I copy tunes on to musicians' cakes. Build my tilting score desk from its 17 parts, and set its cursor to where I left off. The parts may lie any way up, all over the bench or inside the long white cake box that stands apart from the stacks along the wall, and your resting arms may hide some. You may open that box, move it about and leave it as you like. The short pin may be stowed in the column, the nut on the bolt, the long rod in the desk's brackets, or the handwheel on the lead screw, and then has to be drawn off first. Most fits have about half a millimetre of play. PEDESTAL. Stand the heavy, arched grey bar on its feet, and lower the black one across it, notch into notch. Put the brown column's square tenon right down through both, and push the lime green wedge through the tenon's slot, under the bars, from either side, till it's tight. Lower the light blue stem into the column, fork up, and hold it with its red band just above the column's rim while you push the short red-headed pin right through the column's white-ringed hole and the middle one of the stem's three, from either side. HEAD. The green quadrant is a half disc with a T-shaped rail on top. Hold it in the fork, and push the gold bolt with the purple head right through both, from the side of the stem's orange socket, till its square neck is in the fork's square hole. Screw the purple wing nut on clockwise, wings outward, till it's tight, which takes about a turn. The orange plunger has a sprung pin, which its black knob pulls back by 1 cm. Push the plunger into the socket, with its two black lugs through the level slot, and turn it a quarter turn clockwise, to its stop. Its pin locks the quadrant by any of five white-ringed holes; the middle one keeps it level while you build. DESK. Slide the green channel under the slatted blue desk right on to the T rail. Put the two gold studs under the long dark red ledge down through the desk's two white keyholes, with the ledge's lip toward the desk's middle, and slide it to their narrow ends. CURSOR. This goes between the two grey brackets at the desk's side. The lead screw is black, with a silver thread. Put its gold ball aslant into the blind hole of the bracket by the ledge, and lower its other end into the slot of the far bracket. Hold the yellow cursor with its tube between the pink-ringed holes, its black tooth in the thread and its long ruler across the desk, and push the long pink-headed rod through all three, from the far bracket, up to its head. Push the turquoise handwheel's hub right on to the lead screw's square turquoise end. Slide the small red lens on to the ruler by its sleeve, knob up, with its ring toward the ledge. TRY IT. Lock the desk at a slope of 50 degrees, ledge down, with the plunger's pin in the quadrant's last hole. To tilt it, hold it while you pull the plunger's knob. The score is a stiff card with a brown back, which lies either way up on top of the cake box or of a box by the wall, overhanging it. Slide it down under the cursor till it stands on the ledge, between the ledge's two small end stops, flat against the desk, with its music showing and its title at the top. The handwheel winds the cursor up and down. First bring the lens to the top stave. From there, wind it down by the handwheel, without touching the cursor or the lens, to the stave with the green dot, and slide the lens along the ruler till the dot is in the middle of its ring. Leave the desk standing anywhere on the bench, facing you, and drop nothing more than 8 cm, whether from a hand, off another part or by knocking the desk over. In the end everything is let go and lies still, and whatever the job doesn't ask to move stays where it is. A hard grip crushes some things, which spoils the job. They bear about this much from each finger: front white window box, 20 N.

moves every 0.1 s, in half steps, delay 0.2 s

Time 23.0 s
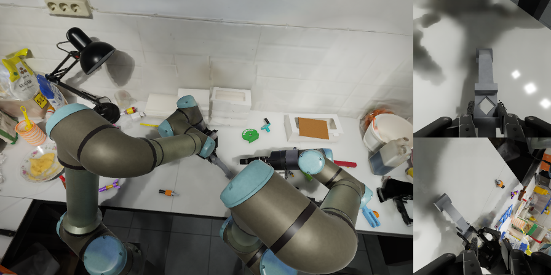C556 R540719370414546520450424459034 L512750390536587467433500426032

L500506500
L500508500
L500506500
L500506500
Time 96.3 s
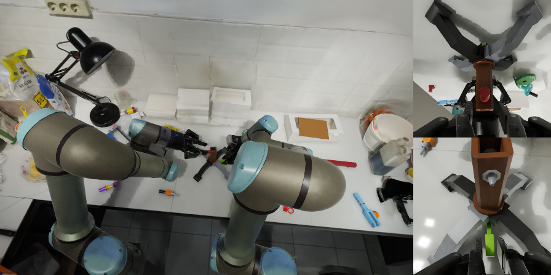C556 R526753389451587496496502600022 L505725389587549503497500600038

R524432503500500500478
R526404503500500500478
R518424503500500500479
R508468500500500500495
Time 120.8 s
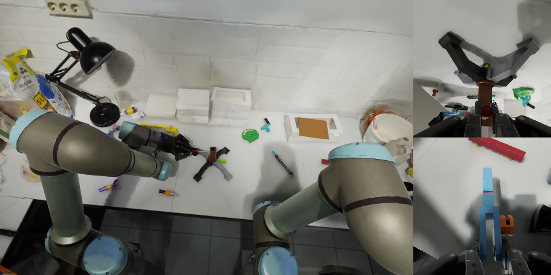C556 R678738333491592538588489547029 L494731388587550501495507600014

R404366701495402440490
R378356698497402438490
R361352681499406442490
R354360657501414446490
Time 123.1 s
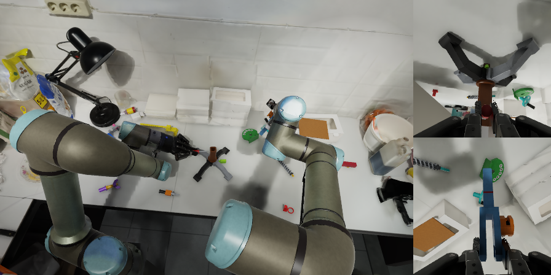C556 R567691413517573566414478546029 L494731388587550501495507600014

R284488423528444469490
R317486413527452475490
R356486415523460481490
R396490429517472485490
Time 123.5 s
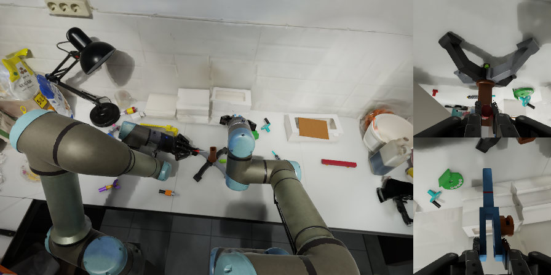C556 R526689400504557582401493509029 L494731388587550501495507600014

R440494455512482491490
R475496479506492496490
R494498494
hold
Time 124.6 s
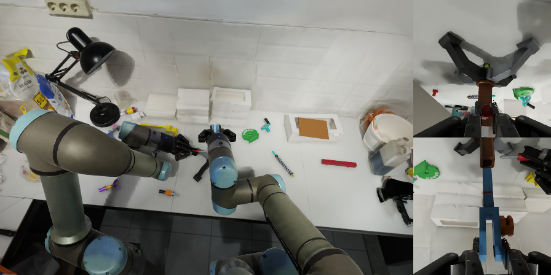C556 R512688390496550587400500495029 L494731388587550501495507600014

R500506500
R500504500
R500504500
R500504500
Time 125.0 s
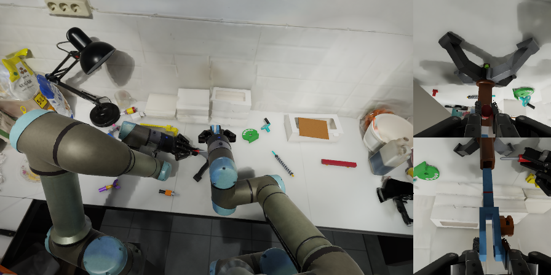C556 R512689390496550586400500495029 L494731388587550501495507600014

R498506500
R498506500
R498506500
R500504500
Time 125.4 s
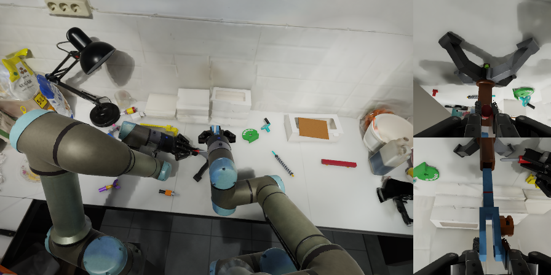C556 R511690390496550587400500495029 L494731388587550501495507600014

R500504500
R500504498
R500506498
R500506500498502500490
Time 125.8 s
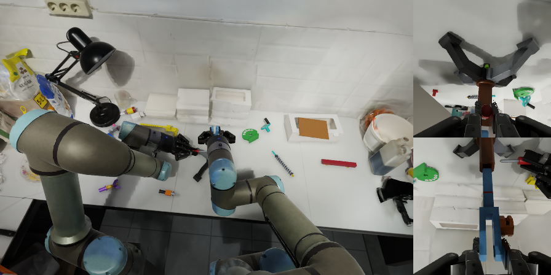C556 R511691390496550587400500495029 L494731388587550501495507600014

R500506500
hold
R500504500
R500504500
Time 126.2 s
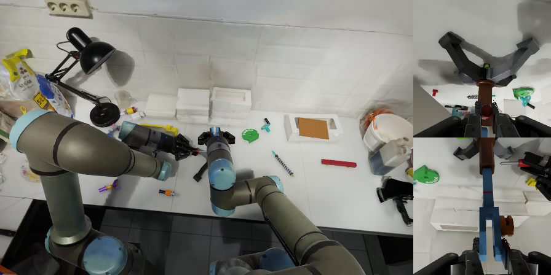C556 R511692390496551586400500496029 L494731388587550501495507600014

R500506500
R500504500
R500506500
R500504500
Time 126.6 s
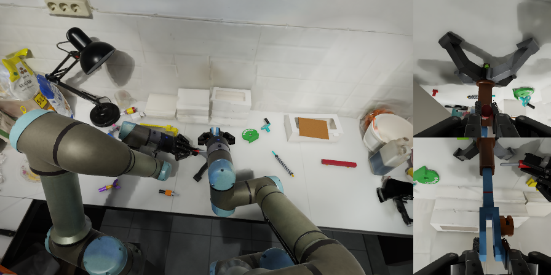C556 R511693390496551586400500496029 L494731388587550501495507600014

R500506500
R500504500
R500506500
R500506500
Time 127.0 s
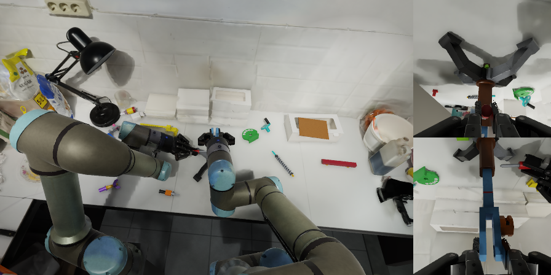C556 R511693390496551586400500496029 L494731388587550501495507600014

R500506500
R500506500
R500506500
R500506500
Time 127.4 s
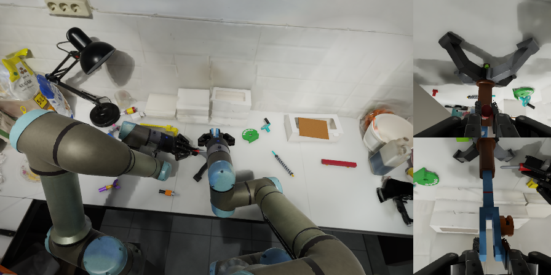C556 R511694390496551586400500496029 L494731388587550501495507600014

R500506500
R500506500
R500504500
R500504500
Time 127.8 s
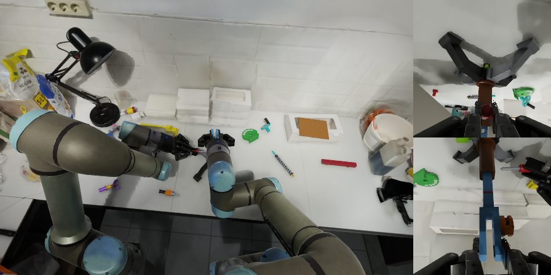C556 R511695390496551586400500496029 L494731388587550501495507600014

R500504500
R500506500
R500506500
R500506500
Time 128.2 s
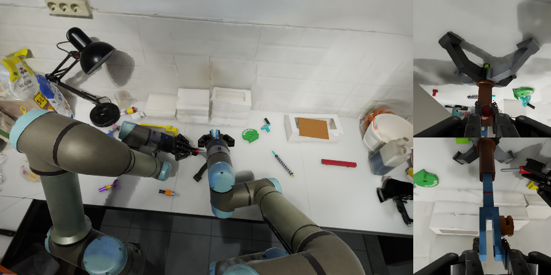C556 R511696390496551586400500496029 L494731388587550501495507600014

R500506500
R500506500
R500504500
R500504500
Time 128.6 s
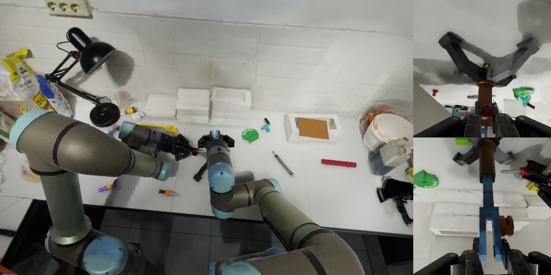C556 R511697390496551586400500496029 L494731388587550501495507600014

R500504500
R500506500
R500506500
R500506500
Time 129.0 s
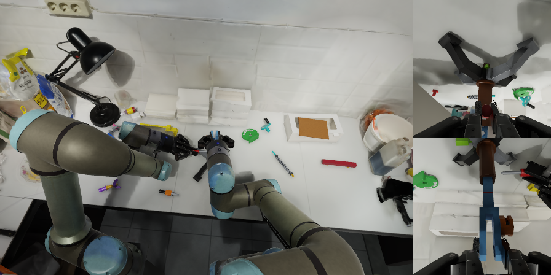C556 R511698390496551586400500496029 L494731388587550501495507600014

R500506502
R500506502
R500504500
R500504500
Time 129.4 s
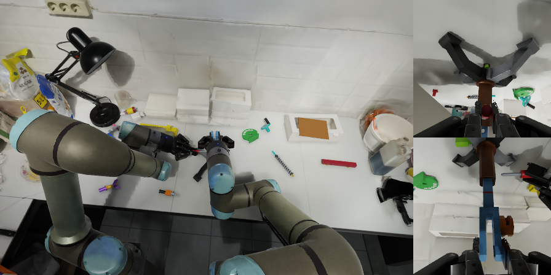C556 R511699390496551586400500496029 L494731388587550501495507600014

R500504500
R500506500
R500506500
R500506500
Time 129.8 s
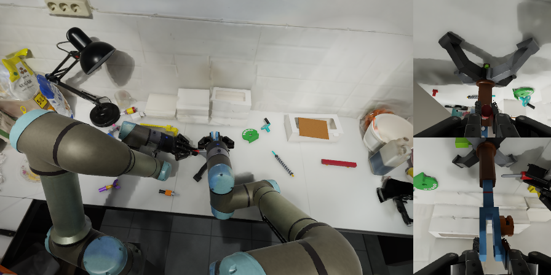C556 R511700390496551586400500496029 L494731388587550501495507600014

R500504500
R500504500
hold
R500506500
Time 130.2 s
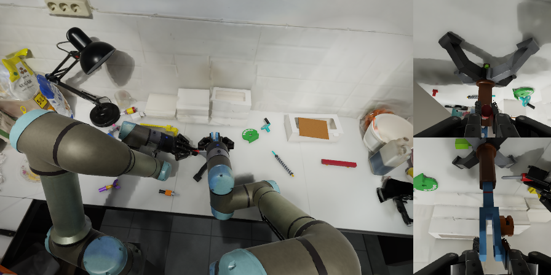C556 R511701390496551586400500496029 L494731388587550501495507600014

R500506500
R500506500
R500504500
R500506500
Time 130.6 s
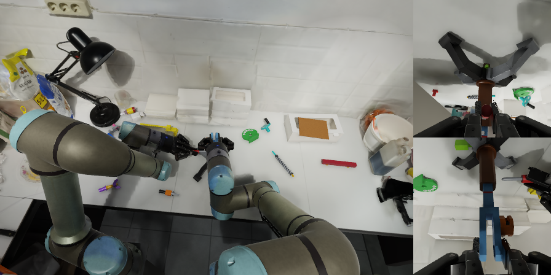C556 R511702390496551586400500496029 L494731388587550501495507600014

R500506500
R500506500
hold
R500504500
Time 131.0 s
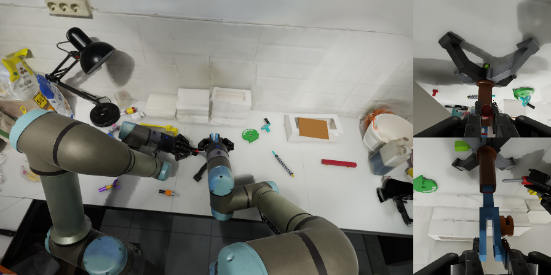C556 R511702390496551586400500496029 L494731388587550501495507600014

R500506500
R500506500
R500506500
R500506500
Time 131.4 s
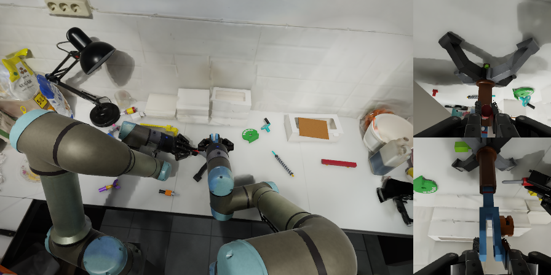C556 R511703390496551586400500496029 L494731388587550501495507600014

R500506500
R500506500
hold
R500504500
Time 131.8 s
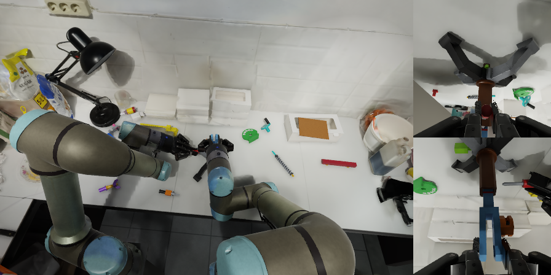C556 R511704390496551586400500496029 L494731388587550501495507600014

R500504500
R500504500
R500504500
hold
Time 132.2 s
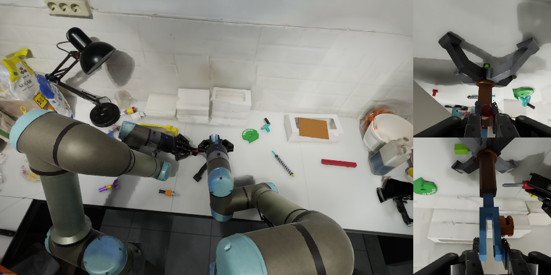C556 R511705390496551586400500496029 L494731388587550501495507600014

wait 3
L502502500
L504502500
L506502500
L506500500
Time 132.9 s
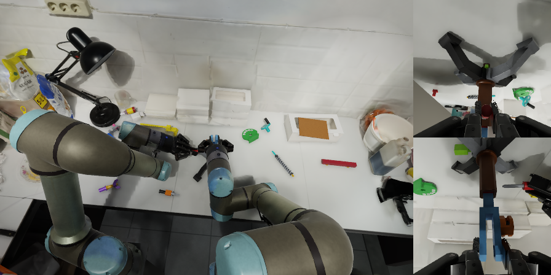C556 R511705390496551586400500496029 L494731388587550501495507600014

L506500500
L506500500
L506502502
L506502502
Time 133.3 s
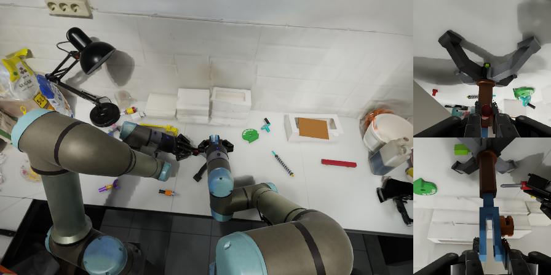C556 R511705390496551586400500496029 L495731388587550501495507600014

L506502502500502500490
L506500500
L506500500
L506500500
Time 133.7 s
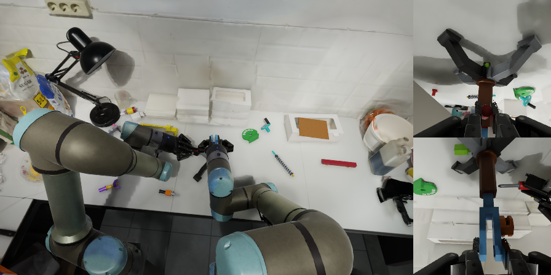C556 R511705390496551586400500496029 L496731388587550500496507600014

L506500502
L506502502
L506502500
L506502500
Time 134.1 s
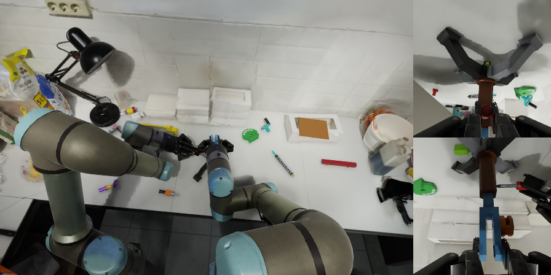C556 R511705390496551586400500496029 L497731388587550500496507600014

L506500500
L506502500
L504500502
L506502502
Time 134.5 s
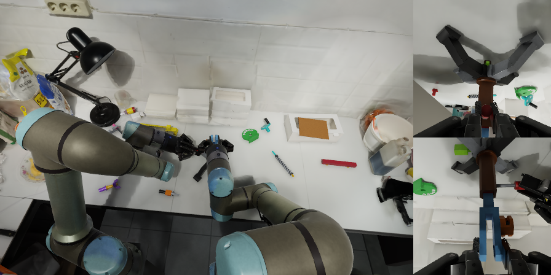C556 R511705390496551586400500496029 L498731388587550500496507600014

L506500502
L506500500
L506500500
L506500500
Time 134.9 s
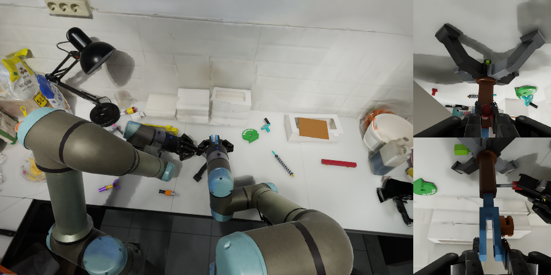C556 R511705390496551586400500496029 L498731388587550500496507600014

L506500500
L506500502
L506500502
L508500502
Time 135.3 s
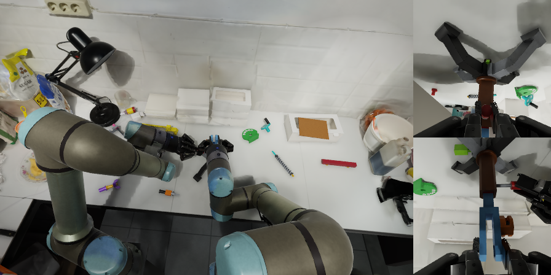C556 R511705390496551586400500496029 L499731388587550500496507600014

L508500500
L508500500
L506500500
L504500500
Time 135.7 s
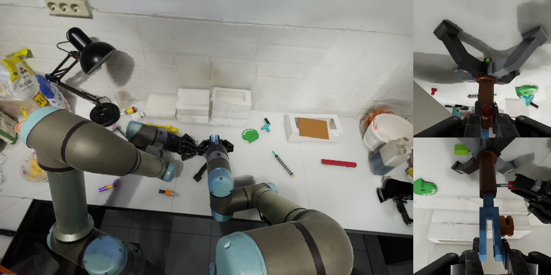C556 R511705390496551586400500496029 L500731388587550500496507600014

L504500500
L506500500
L506500502
L504500500
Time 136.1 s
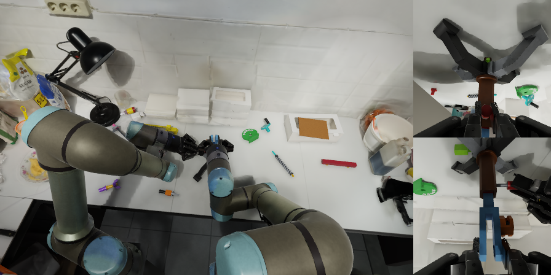C556 R511705390496551586400500496029 L501731388587550500496507600014

hold
hold
hold
R500500500500500500514
R500500500500500500510
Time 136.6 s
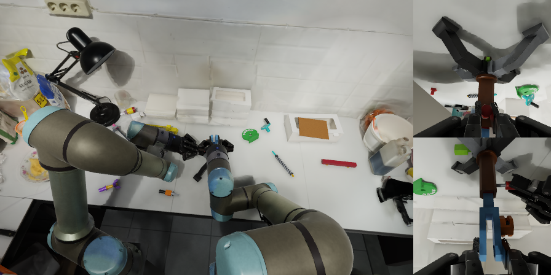C556 R511705390496551586400500496029 L502731388587550500496507600014

R500500500500500500510
R500500500500500500505
hold
hold
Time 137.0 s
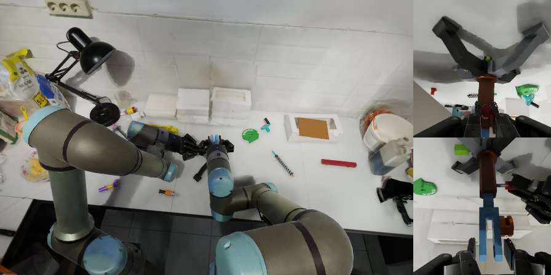C556 R511705390496551586400500496039 L502731388587550500496507600014

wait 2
R500496492
R501492486
R501484474
R502480468
R502448458
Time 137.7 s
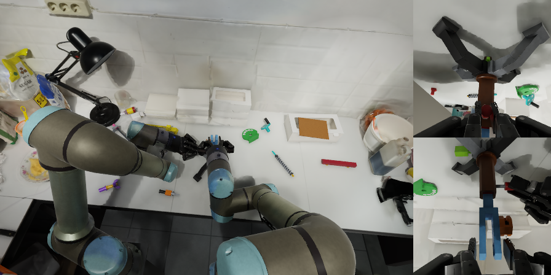C556 R511704388496551586400500496039 L502731388587550500496507600014

R502420454
R501434470
R499472488
hold
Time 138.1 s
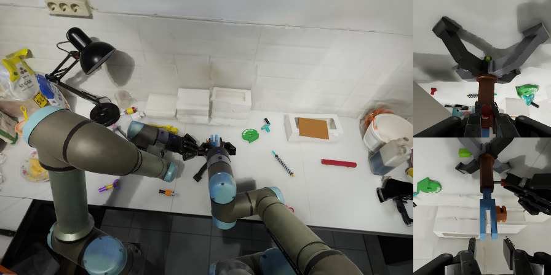C556 R512693380496551586400500496039 L502731388587550500496507600014

hold
L502500500
L504500502
L506500502
L506500502
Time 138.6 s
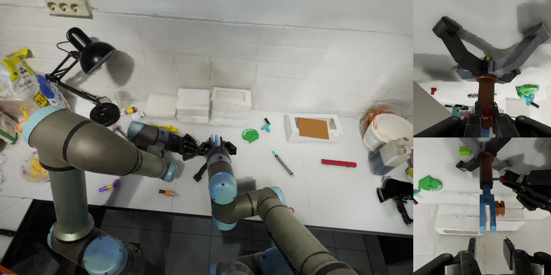C556 R512693380496551586400500496039 L502731388587550500496507600014

L506500502
L506500502
L506500502
L506500502
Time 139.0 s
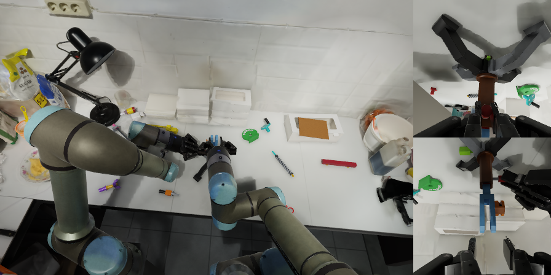C556 R512693380496551586400500496039 L503731388587550500496507600014

L506500502
L506500502
L506500502
L506500502
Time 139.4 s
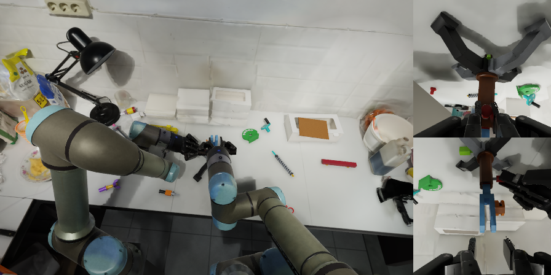C556 R512693380496551586400500496039 L504731388587550500496507600014

L506500502
L506500502
L506500502
L504500502
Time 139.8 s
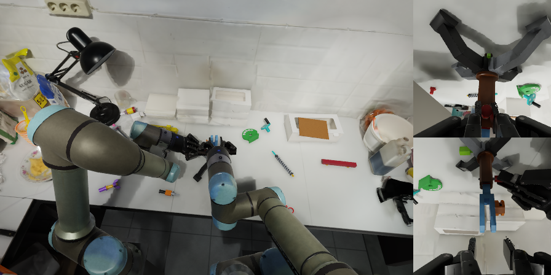C556 R512693380496551586400500496039 L505731388587550500496507600014

L504500502
L506500502
L504500502
hold
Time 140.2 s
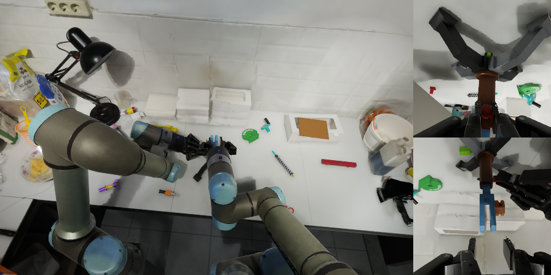C556 R512693380496551586400500496039 L506731388587550500496507600014

L502500502
L504500502
L504500502
hold
L500500500
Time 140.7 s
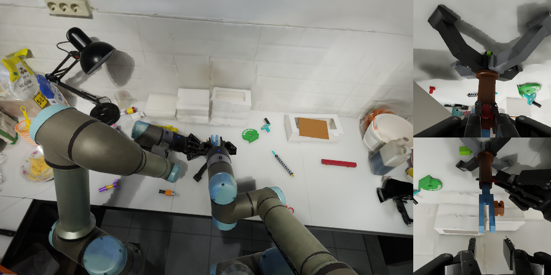C556 R512693380496551586400500496039 L506731388587550500496507600014

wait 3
L500500500500500500514
L500500500500500500509
L500500500500500500509
hold
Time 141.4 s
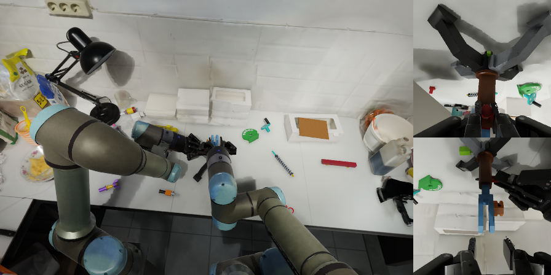C556 R512693380496551586400500496039 L506731388587550500496507600022

hold
L498500500
L492496500
L486492501
